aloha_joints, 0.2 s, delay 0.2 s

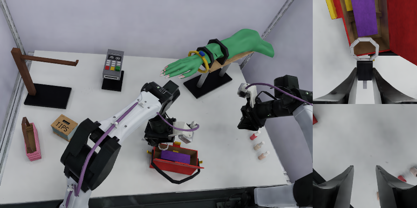R joints -11 79 77 -71 -29 -56, 275 -298 193, 35 44 -83, 77 -64 -1, 35. L joints -44 107 93 -69 26 66, 233 23 127, -21 -38 -90, -92 39 5, 23. Camera -118 200 859, 56 -21 -80, -11 -98 18
[-0.767, 1.860, 1.630, -1.201, 0.462, 1.146, 0.26, -0.188, 1.380, 1.346, -1.240, -0.512, -0.975, 0.40]

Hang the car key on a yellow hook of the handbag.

[-0.594, 1.817, 1.480, -1.223, 0.634, 1.531, 0.00, -0.188, 1.380, 1.346, -1.240, -0.512, -0.975, 0.40]
